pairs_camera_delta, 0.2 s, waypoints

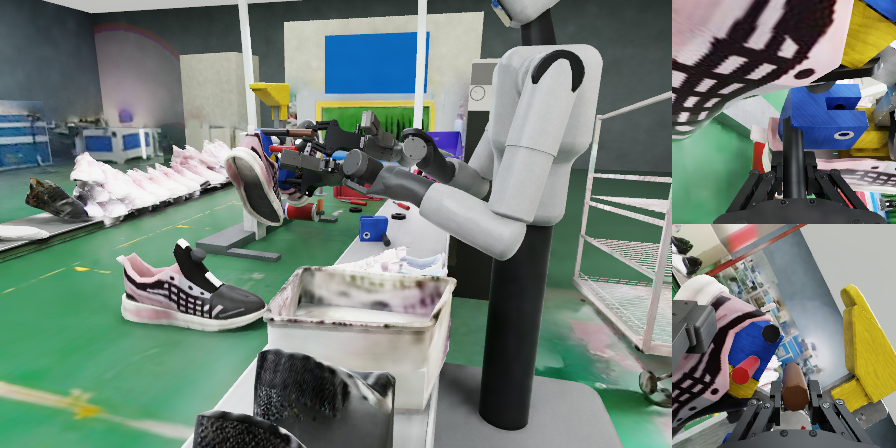R -68 -220 1076, -98 -18 -8, 16 -97 19, 21. L -106 -111 1181, -65 6 76, 17 -96 22, 17. Camera 328, 1 -97 -25

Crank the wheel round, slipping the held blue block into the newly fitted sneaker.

R: position x=+0 y=+0 z=+0 rotation rx=+0.0 ry=+0.0 rz=-0.1 grip=-21 | L: position x=+5 y=+6 z=+15 rotation rx=+0.1 ry=+0.2 rz=-0.2 grip=-17
